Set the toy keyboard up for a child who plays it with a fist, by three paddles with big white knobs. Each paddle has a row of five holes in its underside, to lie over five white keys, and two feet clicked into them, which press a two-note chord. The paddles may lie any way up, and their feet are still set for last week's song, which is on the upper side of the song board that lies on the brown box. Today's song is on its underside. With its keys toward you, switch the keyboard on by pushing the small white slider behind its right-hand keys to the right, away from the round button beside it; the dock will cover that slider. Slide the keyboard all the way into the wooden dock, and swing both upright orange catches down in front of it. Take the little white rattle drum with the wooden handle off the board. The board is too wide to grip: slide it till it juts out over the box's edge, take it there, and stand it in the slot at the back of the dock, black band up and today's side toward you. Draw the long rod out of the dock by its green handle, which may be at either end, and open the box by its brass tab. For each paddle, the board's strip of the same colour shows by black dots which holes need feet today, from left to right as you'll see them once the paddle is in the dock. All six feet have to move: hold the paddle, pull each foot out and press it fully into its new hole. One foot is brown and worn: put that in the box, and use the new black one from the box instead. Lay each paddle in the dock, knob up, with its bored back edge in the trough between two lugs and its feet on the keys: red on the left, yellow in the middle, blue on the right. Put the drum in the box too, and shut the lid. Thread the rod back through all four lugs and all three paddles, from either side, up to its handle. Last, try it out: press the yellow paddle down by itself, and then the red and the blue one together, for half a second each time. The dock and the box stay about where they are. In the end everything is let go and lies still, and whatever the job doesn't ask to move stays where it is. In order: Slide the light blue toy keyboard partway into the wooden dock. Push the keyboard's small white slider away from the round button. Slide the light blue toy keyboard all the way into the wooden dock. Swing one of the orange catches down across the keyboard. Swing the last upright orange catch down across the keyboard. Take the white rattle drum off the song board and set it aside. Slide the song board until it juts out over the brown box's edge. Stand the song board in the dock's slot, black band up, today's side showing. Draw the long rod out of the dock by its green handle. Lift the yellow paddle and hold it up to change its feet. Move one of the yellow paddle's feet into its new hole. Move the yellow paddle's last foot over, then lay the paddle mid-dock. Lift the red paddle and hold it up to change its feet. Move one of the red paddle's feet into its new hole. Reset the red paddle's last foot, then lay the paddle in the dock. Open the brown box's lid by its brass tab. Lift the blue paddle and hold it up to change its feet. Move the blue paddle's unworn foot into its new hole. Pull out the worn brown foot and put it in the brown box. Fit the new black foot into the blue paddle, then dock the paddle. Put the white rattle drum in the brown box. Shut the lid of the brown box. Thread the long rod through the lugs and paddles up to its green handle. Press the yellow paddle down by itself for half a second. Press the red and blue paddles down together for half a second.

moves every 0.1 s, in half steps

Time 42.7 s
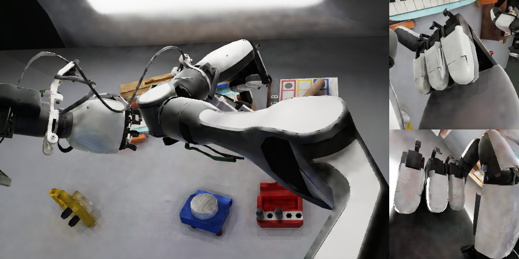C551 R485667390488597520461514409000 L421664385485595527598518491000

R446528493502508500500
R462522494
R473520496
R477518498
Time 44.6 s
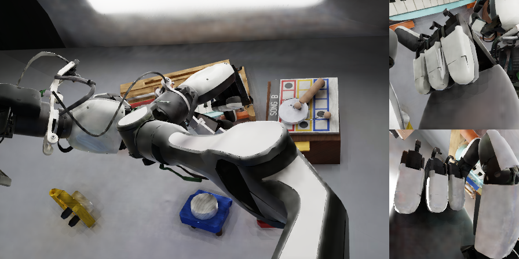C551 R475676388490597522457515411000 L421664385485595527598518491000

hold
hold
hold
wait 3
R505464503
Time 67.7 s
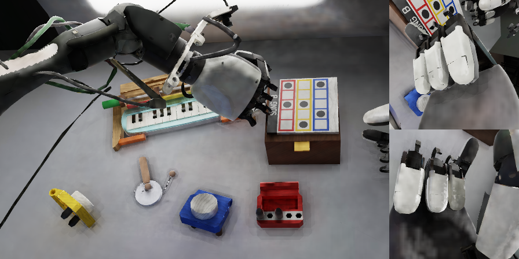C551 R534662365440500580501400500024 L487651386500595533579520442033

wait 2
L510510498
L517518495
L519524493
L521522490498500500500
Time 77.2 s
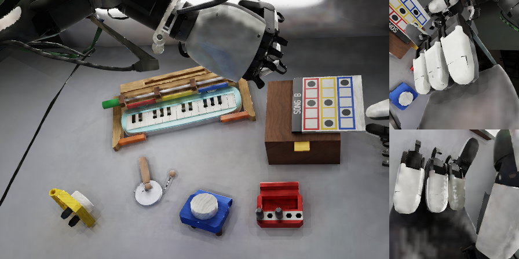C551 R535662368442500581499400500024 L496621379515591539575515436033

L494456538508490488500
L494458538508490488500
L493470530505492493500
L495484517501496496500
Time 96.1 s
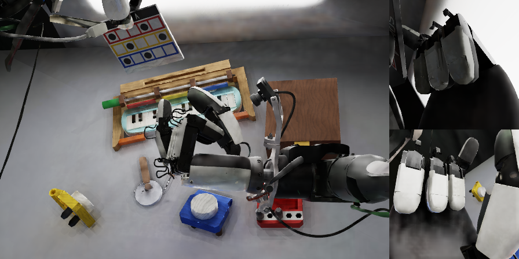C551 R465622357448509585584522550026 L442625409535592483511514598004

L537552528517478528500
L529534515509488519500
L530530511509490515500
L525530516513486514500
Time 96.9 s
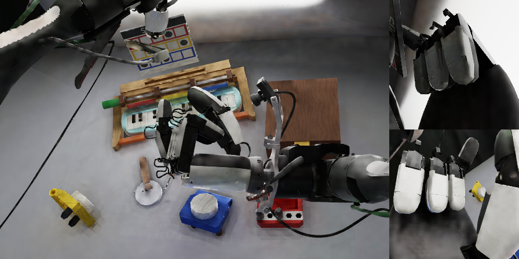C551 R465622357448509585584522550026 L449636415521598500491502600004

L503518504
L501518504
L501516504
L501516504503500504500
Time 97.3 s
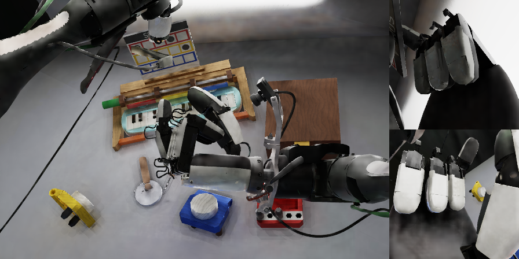C551 R465622357448509585584522550026 L449640415520598500489502599004

L503514504
L501510504
L500504502
hold
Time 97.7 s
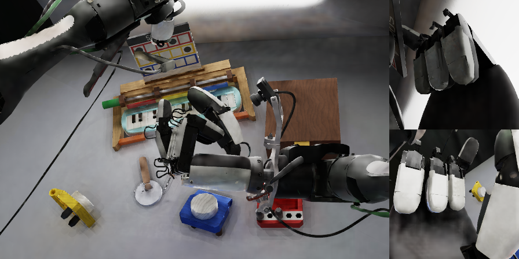C551 R465622357448509585584522550026 L449642416519598500489502599004

hold
hold
L498506502
L498514500500506500500
L500518500
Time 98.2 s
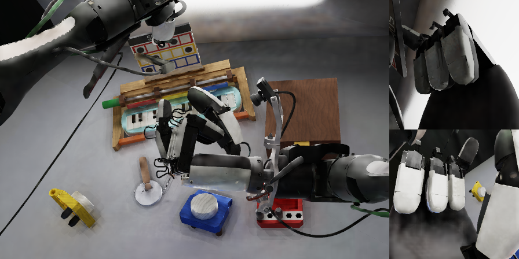C551 R465622357448509585584522550026 L450643416519598501491501600004

L498520500
L496514503
L498512502
L498516500
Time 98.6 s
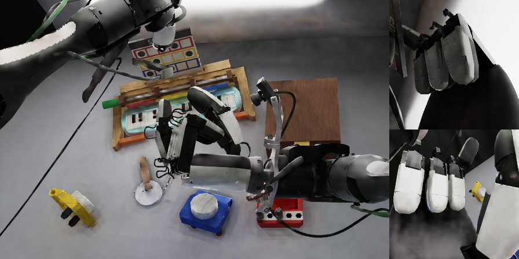C551 R465622357448509585584522550026 L449645416519598500492501600004

L500516498
L502508500
L500504500
hold
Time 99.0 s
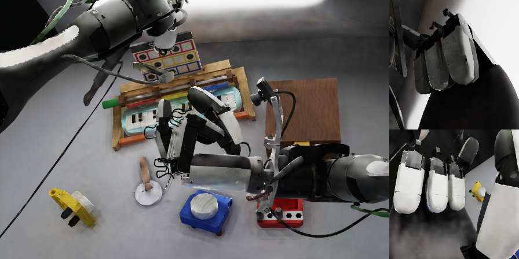C551 R465622357448509585584522550026 L449647416519598500492501600004

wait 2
L500500500500500500528
L500500500500500500528
L500502500500500500519
L500500500500500500512
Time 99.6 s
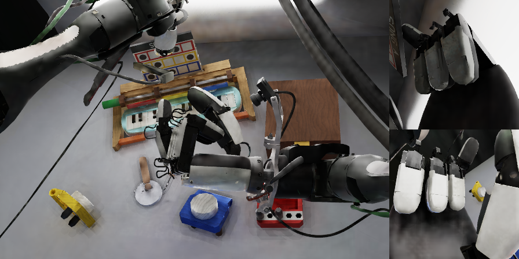C551 R465622357448509585584522550026 L449647416519598500492501600017

L500500500500500502508
L500500500500498500506
L500500500500500500506
L500500500500500500505
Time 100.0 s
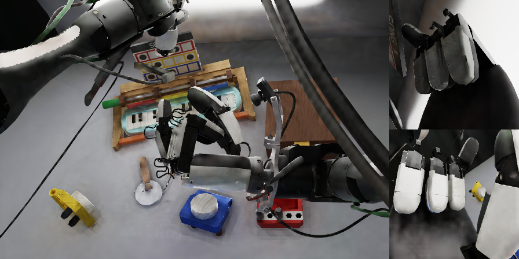C551 R465622357448509585584522550026 L449647416519598500492501600021

L498500500500500500505
L498500500500500500505
hold
L496476499
L491450497
L468444493505504491500
L445454487509510482500
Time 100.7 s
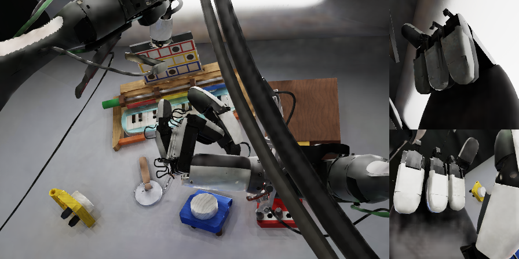C551 R465622357448509585584522550026 L449639414524597502496499600021

L413478480508508485500
L393494480506500487500
L393500480506498487500
L425502486505498493500
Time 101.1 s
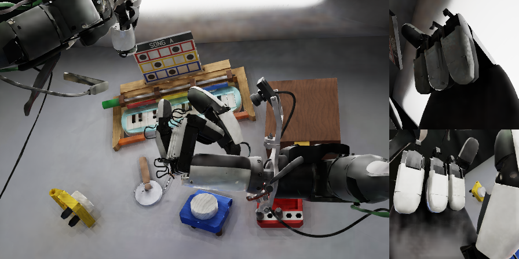C551 R465622357448509585584522550026 L434638411533594505497496600021

L430506483505496491516
L432512479506494485516
L422518473504494485512
L417536480499492494508
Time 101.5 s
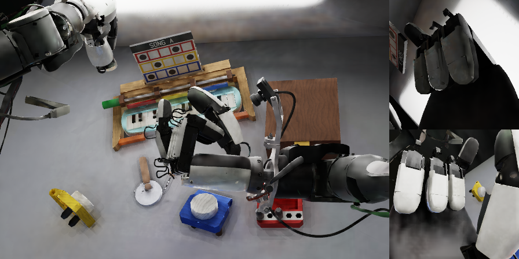C551 R465622357448509585584522550026 L424641406543590509494493600031

L425552486496492501506
L439556490494494501506
L466538492496498501505
L481534495496500503505
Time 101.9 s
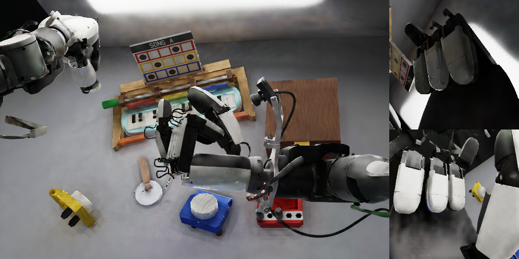C551 R465622357448509585584522550026 L415649405543590508490496599032

L489534498496500501505
L489536498
L493530497
L495526497496500503500
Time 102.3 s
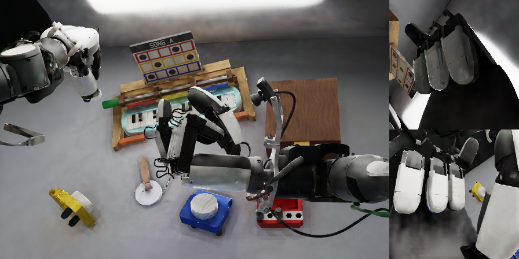C551 R465622357448509585584522550026 L413655404543590507489498599033

L497522496
L500518498
L500516498
L498516498498500500500
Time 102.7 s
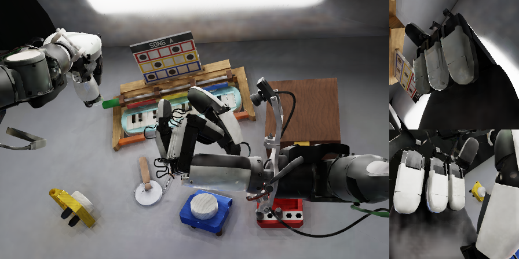C551 R465622357448509585584522550026 L413658404542590506489499599033

L498516498
L498510500
L500506500
hold
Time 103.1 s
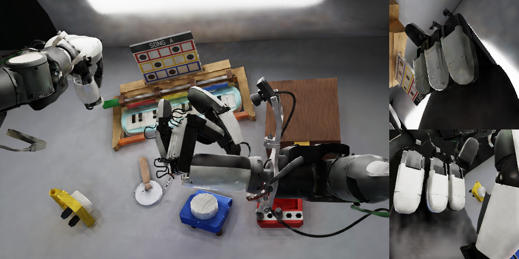C551 R465622357448509585584522550026 L412660404542590505489500599033

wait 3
L506514501
L512526500
L514528498
L516526497
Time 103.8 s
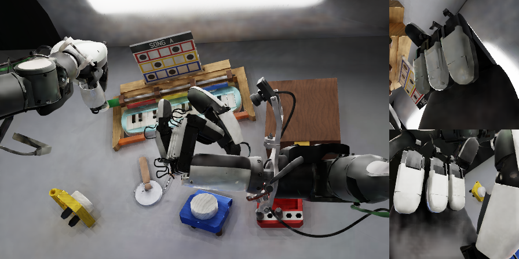C551 R465622357448509585584522550026 L414663404543590505488500599033

L512520500
L510518500
L508516501
L508516501
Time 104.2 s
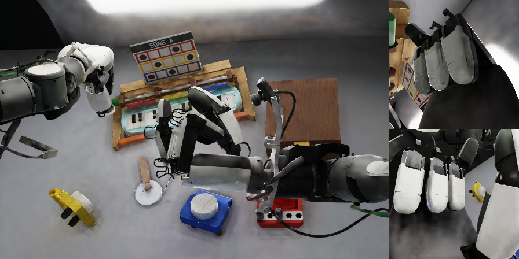C551 R465622357448509585584522550026 L416667404543590505489500599033

L506512499
L506510499
L506510499
L504506499500502500495
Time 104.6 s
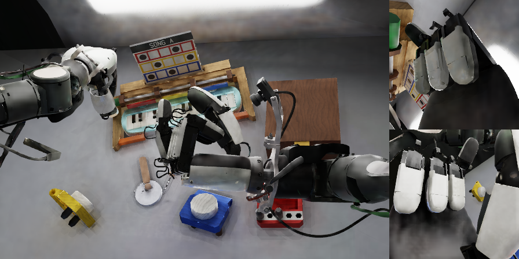C551 R465622357448509585584522550026 L417669404543590505489500599033

L502504500500502500495
L500500500500500500495
L498500500500500500495
L500500500500500500495
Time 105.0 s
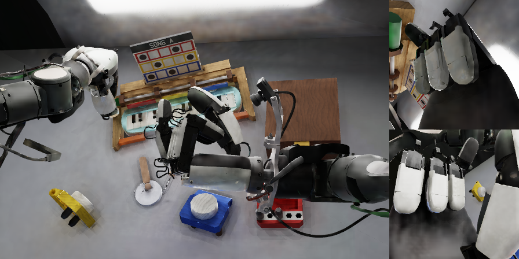C551 R465622357448509585584522550026 L417669404543590505490500599031

L500500500500500500495
L500500500500500500495
L500500500500500500495
L500500500500500500495
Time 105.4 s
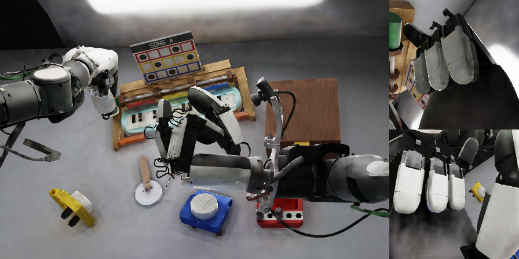C551 R465622357448509585584522550026 L417669404543590505490500599026

L500500500500500500495
L500500500500500500495
L500500500500500500495
L500500500500500500495
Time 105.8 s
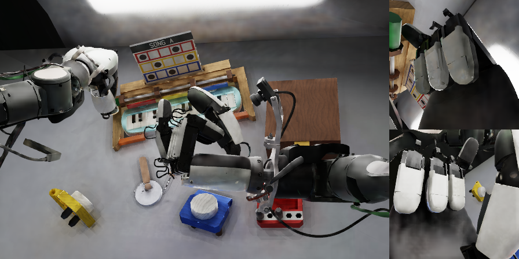C551 R465622357448509585584522550026 L417669404543590505490500599020

L500500500500500500495
L500500500500500500495
L500500500500500500495
L500500500500500500495
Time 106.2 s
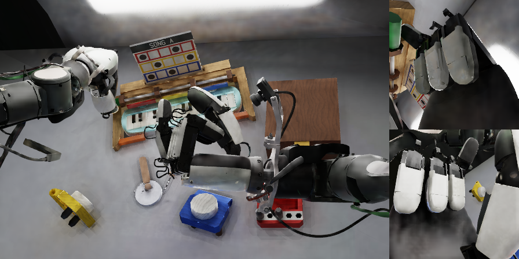C551 R465622357448509585584522550026 L417669404543590505490500599015

L500500500500500500495
L500500500500500500495
L500500500500500500495
L500500500500500500495
